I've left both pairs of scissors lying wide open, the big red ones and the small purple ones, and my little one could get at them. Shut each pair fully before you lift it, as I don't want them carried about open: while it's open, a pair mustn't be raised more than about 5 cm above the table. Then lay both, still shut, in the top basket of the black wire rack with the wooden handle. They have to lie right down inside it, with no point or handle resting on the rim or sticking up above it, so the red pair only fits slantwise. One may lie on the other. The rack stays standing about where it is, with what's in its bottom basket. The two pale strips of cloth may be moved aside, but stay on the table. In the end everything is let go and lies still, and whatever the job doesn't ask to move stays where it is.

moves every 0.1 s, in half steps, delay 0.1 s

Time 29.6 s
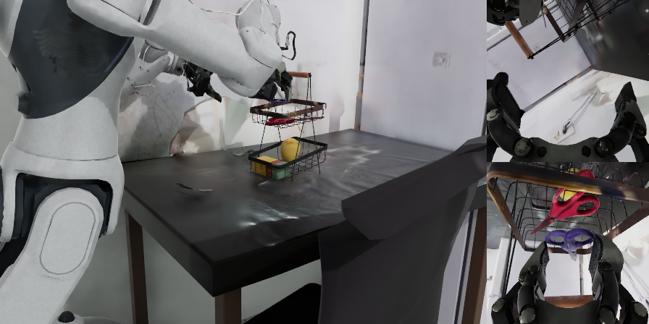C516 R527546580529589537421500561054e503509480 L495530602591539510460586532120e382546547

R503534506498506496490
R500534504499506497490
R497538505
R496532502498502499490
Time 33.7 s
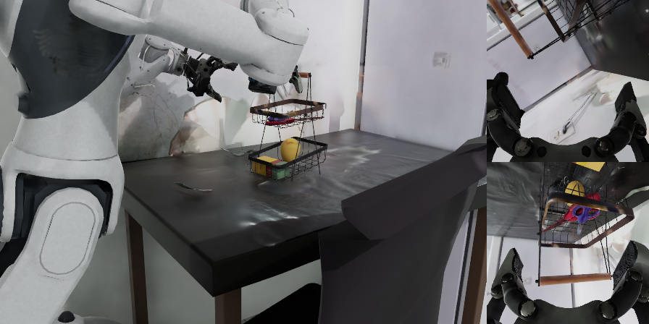C516 R526537562521587544412496548119e514502457 L495530602591539510460586532120e382546547

done
